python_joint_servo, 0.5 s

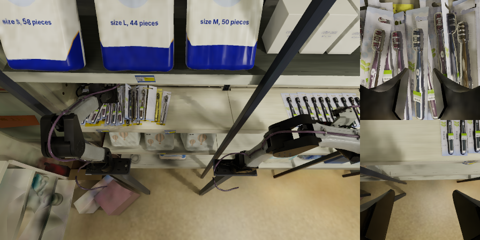R joints -94 93 87 -88 -55 -95, 99 -591 229, 82 -2 -58, -2 -100 0, 87. L joints 2 80 44 -10 1 1, 350 324 96, 70 2 -72, 2 -100 -1, 36. Camera -197 -26 898, 46 -1 -89, 1 -100 2
right.servo_j([-1.643, 1.621, 1.527, -1.543, -0.955, -1.660])
right.gripper.move(0.087)
left.servo_j([0.041, 1.391, 0.762, -0.171, 0.012, 0.015])
left.gripper.move(0.036)

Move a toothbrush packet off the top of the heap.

left.servo_j([0.039, 1.464, 0.686, -0.018, 0.010, 0.013])
